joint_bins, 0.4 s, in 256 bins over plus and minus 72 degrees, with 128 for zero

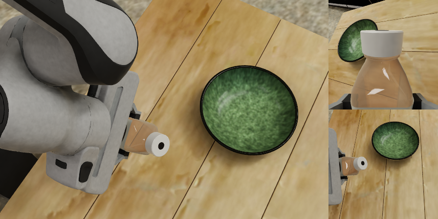R joints -8 0 24 -153 94 165 -29, 417 87 156, 36 37 -86, 7 -93 -37, 56. Camera 561 -105 791, -15 37 -92, 93 37 0

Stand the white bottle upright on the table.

121 122 120 123 146 108 78 171
